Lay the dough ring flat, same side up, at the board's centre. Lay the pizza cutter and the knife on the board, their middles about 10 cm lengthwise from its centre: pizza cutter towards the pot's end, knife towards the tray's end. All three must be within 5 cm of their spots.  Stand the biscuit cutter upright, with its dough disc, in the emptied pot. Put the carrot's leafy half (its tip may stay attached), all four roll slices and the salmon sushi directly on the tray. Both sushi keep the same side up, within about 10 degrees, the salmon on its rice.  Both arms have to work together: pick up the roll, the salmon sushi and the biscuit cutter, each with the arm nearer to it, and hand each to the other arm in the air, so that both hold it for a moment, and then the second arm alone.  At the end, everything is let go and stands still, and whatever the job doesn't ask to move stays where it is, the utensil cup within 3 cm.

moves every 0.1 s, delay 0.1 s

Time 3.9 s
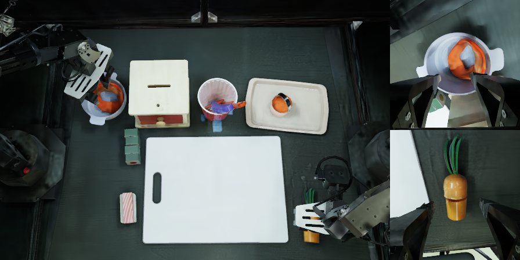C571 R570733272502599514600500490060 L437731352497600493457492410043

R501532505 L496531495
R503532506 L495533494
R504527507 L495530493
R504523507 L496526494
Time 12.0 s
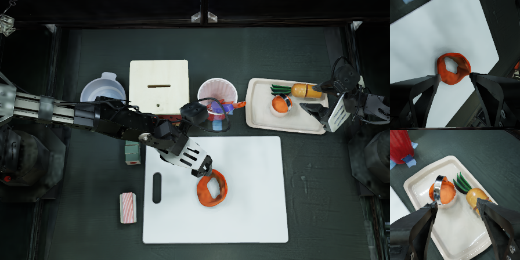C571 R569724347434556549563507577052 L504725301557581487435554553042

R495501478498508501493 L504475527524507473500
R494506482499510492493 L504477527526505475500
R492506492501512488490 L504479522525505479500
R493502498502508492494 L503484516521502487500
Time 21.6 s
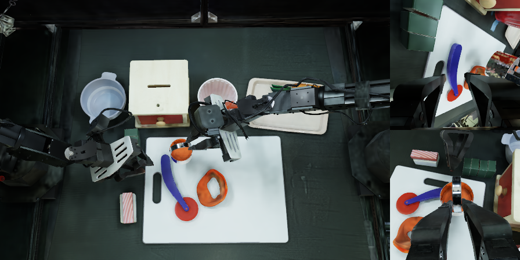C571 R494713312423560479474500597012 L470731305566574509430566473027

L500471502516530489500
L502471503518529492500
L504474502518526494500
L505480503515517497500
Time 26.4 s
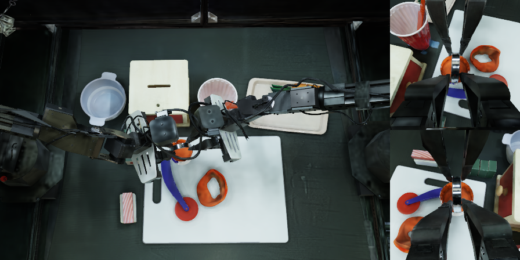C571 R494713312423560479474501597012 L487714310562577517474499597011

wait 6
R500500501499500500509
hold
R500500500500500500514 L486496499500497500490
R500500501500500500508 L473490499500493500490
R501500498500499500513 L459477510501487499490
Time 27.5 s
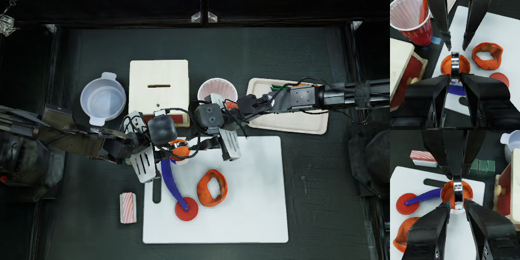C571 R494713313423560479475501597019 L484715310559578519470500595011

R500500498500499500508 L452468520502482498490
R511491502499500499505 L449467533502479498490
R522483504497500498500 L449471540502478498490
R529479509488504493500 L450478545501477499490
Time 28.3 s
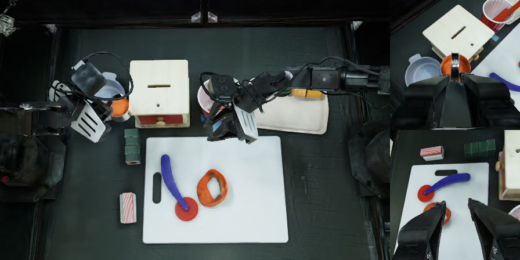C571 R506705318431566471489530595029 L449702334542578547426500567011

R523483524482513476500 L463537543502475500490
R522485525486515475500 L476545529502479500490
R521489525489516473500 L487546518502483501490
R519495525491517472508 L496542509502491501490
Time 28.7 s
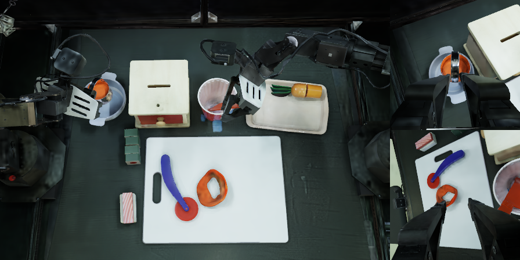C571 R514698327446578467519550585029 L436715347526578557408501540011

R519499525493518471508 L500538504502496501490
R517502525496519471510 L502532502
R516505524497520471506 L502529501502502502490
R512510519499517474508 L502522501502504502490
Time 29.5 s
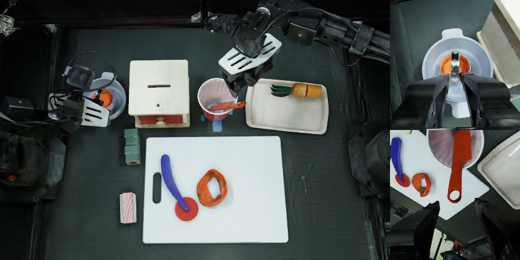C571 R525700341490596474578524558046 L435734349520577560405500532011

R498507497501500495500
R497503498 L501499499501502500509
R497503497
R497503497 L500500499500501501514
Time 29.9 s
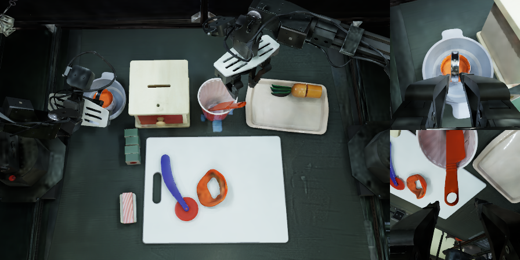C571 R525701341496597475581518556046 L435734349520577560405499533011

R497503497 L501499500500501500508
R497502498 L501499500500500500513
R498502499 L501499500500500500508
L498488492500500499505
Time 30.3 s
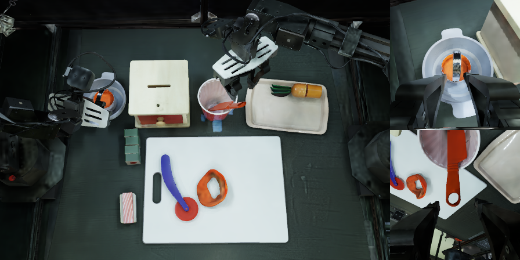C571 R525702340496597475581518557046 L435734349520577560406499533026

L495479483
L500475464496504490500
L506477450491508482500
L512486435489509487500
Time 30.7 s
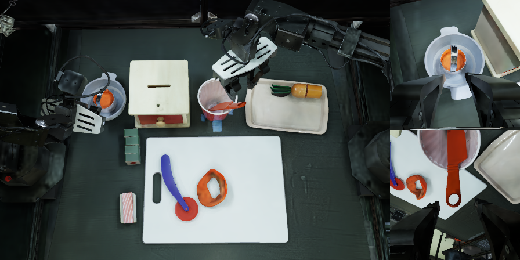C571 R524702340496597475581518557046 L435727341528577558407507536028

L512494428489509497500
L516497424493505507500
L520498424497500512500
L521503425501492512500
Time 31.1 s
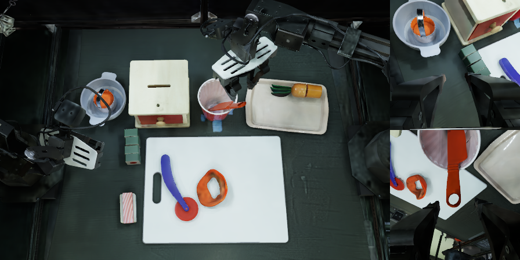C571 R524702340496597475581518557046 L440725316535581546411514543028

L521505425503486510500
L522507425503481507510
L522509425502478504510
L522513430501476502516
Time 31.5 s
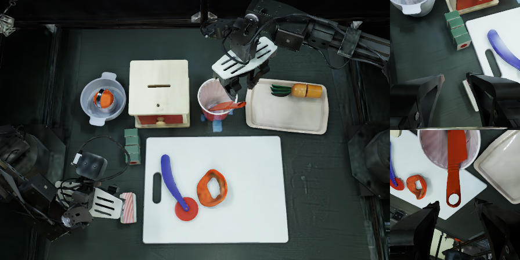C571 R524702340496597475581518557046 L448728290516583554404501526035

L521516435501476501511
L516518455502479501516
L511518474503483502512
L506510488502490501507
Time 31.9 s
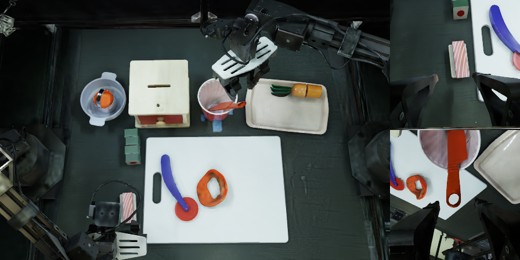C571 R524702340496597475581518557046 L454735271499580559400498500055

L505501495500494500500
L504496499499497499500
L504495500498497498500
L504494500498497498500
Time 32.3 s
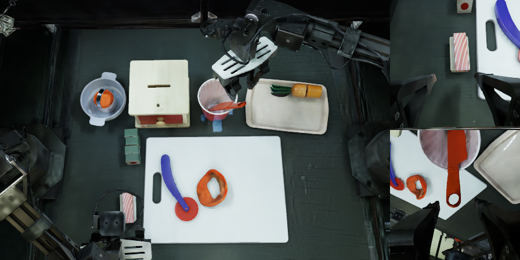C571 R524702340496597475581518557046 L455738269494579561400496495058

L503495500499498499500
L503495499
L502496499
L501496499
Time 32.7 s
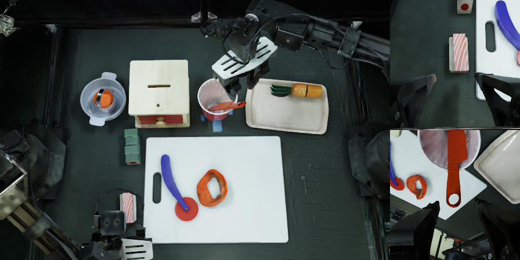C571 R524702340496597475581518557046 L455737269494579561400497494058

L501497500
L501498500
hold
hold
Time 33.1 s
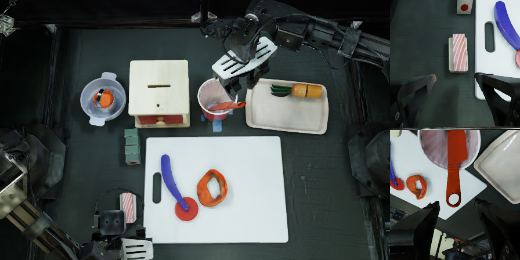C571 R524702340496597475581518557046 L455737269494580560400497493058

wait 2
R498509497500506500500 L501511507
R496519495500512500500 L501521515499500499500
R497524494499509500500 L499526520
R499523493499504500500 L497526520
R500519494 L496522516
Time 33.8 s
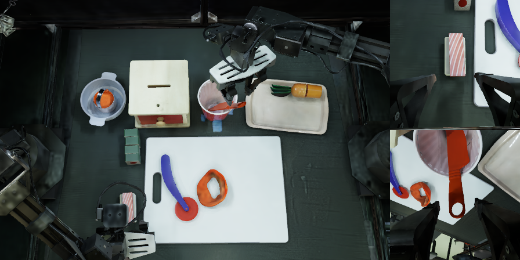C571 R523708339494597475586518548046 L457742273496581558400499494058

R500516495 L495519514502500502500
R500511496 L495513510503500502500
R501506498 L494509507503500502500
R501503499500499499494 L494507505502500502494
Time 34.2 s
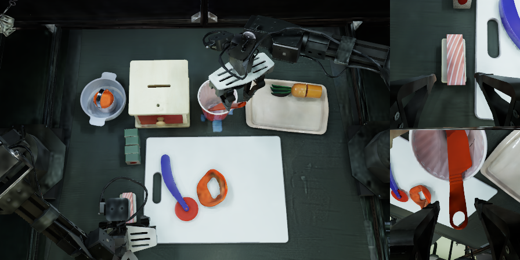C571 R523712337493597475586518547046 L457745275496581558400500493058

R502502499500500499494 L494507506502500502494
R502502499500500500490 L494507505502500502490
R502502499500499500493 L495506505502500502493
R501501499500499500473 L496505504502500502475
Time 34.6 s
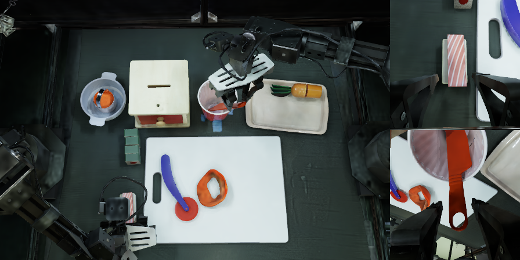C571 R523713337494597475586518547037 L456746276496581558400500493049

R501500500500500500476 L497503503501500501478
R501500500500500500487 L498501502501500501488
R500500500500500500488 L499501501500500501489
R500500500500500500488 L498501501501500501489
L499502501501500500489
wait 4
R501483500
R501466500
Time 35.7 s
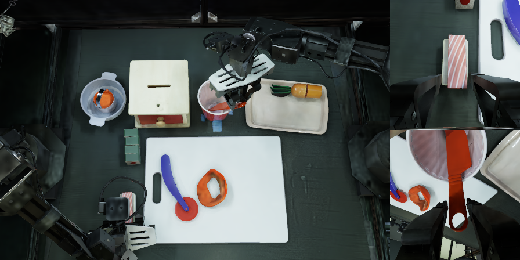C571 R523713337494597475586518547024 L456747277495580559400499493037

R500447500
R499435502
R498434501503502503490
R499436500505504504490
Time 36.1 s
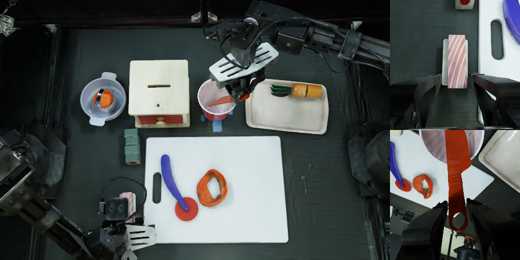C571 R524699337496597474587516547024 L456747277495580559400499493037

R503449487510507504490
R507461474514509504490
R511483456517509501490
R516503445517509497490
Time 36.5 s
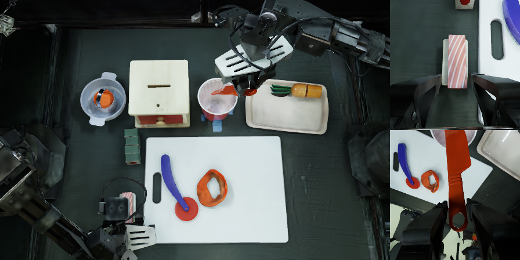C571 R525684331492599487591512540024 L456747277495580559400499493037

R518521443518508495490
R519528446520506496490
R517535450521504498490
R516538453522503500490
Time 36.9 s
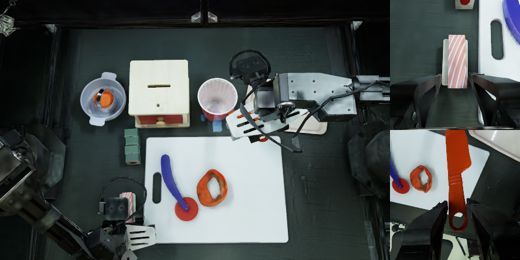C571 R532692310498600509595499532024 L456747277495580559400499493037

R514542457523501502490
R513546460524499504490
R511552464524497506490
R510557466524495507490
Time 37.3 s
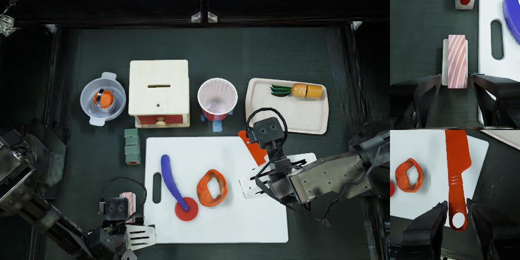C571 R538706293494593536595495529024 L456747277495580559400499493037

R507560472524494509490
R505562477524494510490
R502557486520494510490
R501552492517495509490
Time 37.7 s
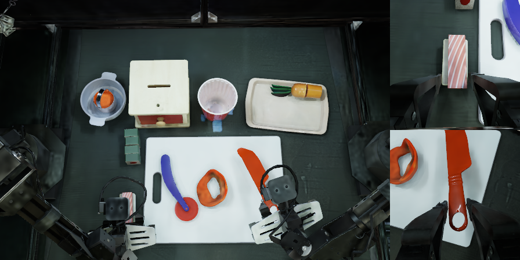C571 R542727281481579558594498533024 L456747277495580559400499493037

R499539499511497506490
R499529502507498503490
R499521504504499501490
R499518504503499501490
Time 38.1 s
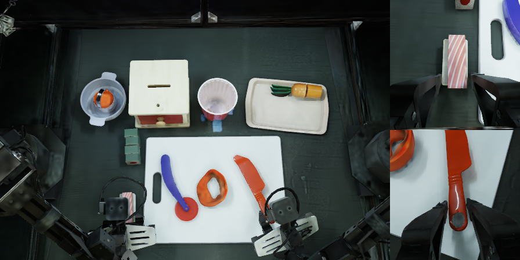C571 R542740279474571565593501537024 L456747277495580559400499493037

R500512503
R500506503
R500503503
R500502503
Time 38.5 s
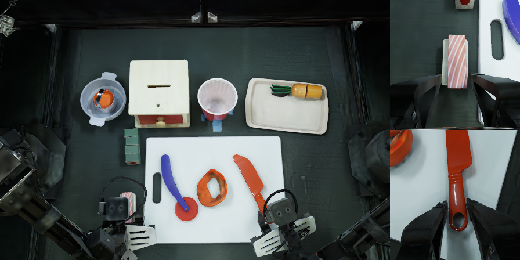C571 R542744279473570566593501537024 L456747277495580559400499493037

R500502503502501500507
R500502503
R500500503501501500514
R500499502501500500506
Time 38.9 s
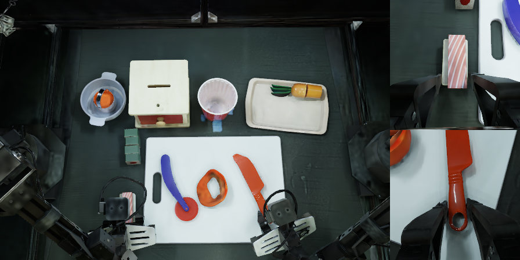C571 R542744280473570566593501537027 L456747277495580559400499493037

R499499501501500500511 L501487501500503501490
R500499501501500500507 L503474503500505500490
R503488498498501500505 L519466511500512500490
R506477495496502500500 L536464518499519498490
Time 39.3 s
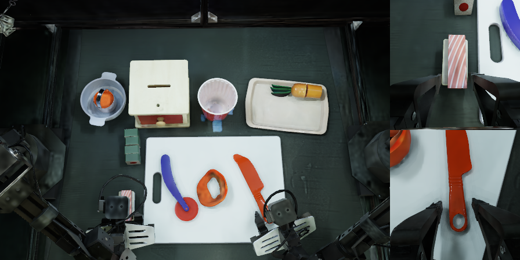C571 R542744280473569567593500537039 L456743278496579561400497498037

R510467503488509500500 L550472527499522498490
R513464512481515500500 L558477531499523497490
R507466524476521500500 L561483532499524497490
R501470532475525501500 L563484532498524496490
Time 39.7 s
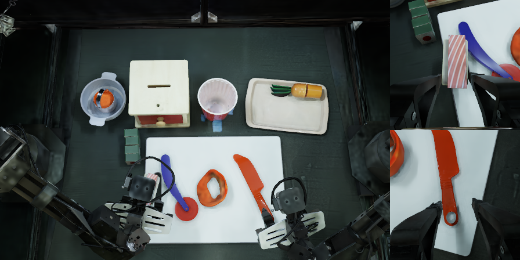C571 R546734282482579559597503525039 L472736288511580559403495525037

R495473534475527503500 L564484531498524496490
R492475533476527505500 L565483530498525495490
R487476532476527507500 L564482528498524495490
R483477533476527508500 L561480526498522495490
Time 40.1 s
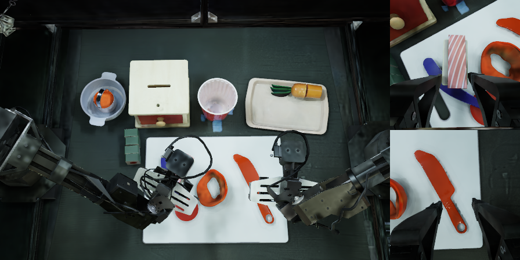C571 R544726294496593538599508491039 L491735301527581552415494553037

R477476534476527510505 L551480519499518495490
R472475534477527511505 L542483515499514495490
R465475536477526513507 L528486505499508496490
R461476536477525515505 L518488499499504496490
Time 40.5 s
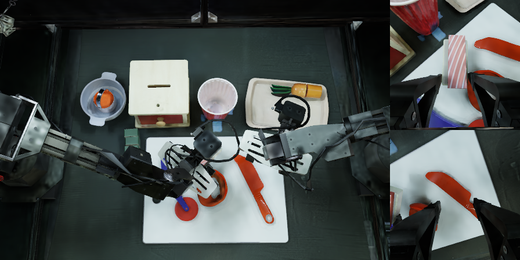C571 R538720307498599512590507456044 L504732309538581545428496569037

R454483533478523514508 L511490496499502496490
R449489528479520513506 L510490495499502496490
R454500514482513509510 L509490496499501497490
R460505504486508507507 L509490497499501497490
